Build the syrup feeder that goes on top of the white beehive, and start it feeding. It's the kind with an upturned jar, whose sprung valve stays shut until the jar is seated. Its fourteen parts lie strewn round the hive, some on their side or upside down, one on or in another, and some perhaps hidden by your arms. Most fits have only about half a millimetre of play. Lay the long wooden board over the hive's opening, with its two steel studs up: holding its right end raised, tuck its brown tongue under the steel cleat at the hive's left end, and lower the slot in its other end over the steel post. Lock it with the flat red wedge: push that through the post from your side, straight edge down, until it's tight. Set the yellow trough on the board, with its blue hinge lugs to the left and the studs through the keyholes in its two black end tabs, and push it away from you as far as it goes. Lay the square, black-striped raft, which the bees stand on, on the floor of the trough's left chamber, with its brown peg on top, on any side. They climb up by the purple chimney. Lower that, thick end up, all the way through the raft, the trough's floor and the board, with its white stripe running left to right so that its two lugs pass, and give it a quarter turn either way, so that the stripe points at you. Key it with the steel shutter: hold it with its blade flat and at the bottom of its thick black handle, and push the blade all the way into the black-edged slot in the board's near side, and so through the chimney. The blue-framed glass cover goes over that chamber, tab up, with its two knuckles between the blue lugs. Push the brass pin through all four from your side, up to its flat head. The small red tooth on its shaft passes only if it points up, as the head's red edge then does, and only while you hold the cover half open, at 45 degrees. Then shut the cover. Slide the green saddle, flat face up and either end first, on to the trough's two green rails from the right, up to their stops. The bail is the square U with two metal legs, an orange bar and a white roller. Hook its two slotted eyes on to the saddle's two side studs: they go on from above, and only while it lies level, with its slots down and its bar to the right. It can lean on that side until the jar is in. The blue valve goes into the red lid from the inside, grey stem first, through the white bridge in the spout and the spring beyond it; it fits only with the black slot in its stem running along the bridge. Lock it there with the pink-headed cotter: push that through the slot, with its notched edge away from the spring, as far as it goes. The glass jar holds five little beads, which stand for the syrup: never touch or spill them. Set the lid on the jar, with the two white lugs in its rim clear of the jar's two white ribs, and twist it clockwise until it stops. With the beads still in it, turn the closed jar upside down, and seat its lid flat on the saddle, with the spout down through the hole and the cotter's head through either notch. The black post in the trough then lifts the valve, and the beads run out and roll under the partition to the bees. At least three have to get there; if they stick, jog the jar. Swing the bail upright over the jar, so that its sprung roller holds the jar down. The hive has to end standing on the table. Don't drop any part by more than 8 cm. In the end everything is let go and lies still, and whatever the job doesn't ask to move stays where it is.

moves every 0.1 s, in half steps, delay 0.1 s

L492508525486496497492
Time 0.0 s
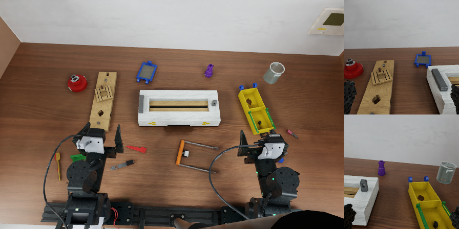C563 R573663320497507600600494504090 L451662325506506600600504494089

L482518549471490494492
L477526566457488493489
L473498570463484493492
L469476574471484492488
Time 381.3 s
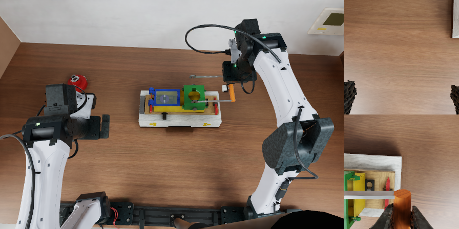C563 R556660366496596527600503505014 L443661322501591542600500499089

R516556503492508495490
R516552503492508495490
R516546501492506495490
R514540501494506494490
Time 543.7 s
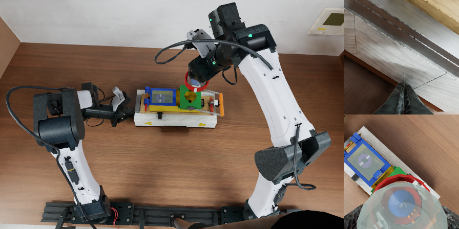C563 R524638360468587538575499567063 L469705355584552516537467413000

L489484511508502499500
L483484513508500501500
L483486517510500501500
L485486519510498501500
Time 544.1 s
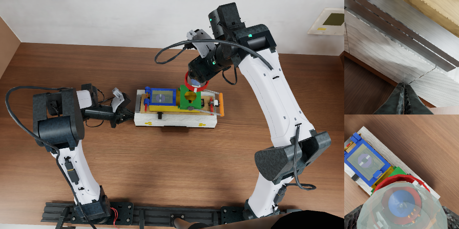C563 R524638360468587538575499567063 L468704353584552513536464414000

L487486519510498501500
L487486519510498501500
L487486517508498501500
L487486517508498501500
L489486517508498501500
L491490515508500501500
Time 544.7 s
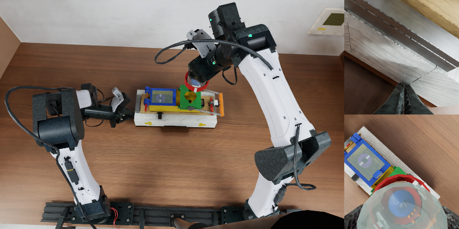C563 R524638361468587538575499567063 L468704354584552514536466413000

L495492508
L496494506
L498496502
hold
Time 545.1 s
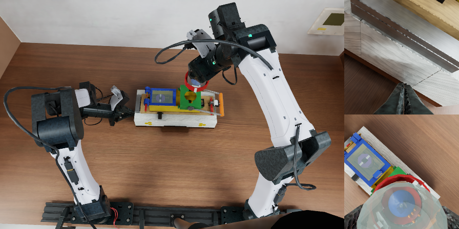C563 R524638361468587538575499567063 L467703355584552516536468412000

hold
L506498502
L514498501
L528498496
L539496491496502496500
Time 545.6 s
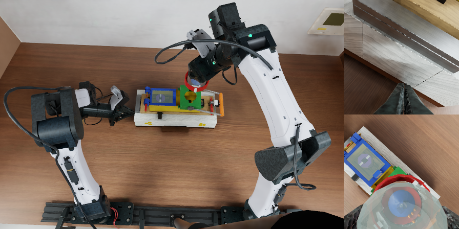C563 R524638361468587538575499567063 L467703356584552516536469412000

L555494480491504493500
L560496474491506489500
L574494471491510487500
L590492465491514485500
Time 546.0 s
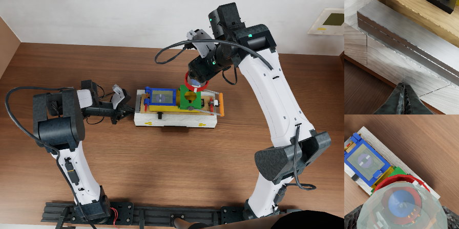C563 R524638361468587538575499567063 L469703358583552519538472412000

L588492464491516485500
L585490462491516483500
L560492464491514485500
L536494465491512489500
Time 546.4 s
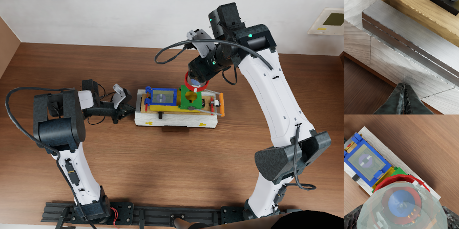C563 R524638361468587538575499567063 L469703359582553521540472413000

L514494469491510493500
L494496476494506494500
L475484486
L456474499504502500500
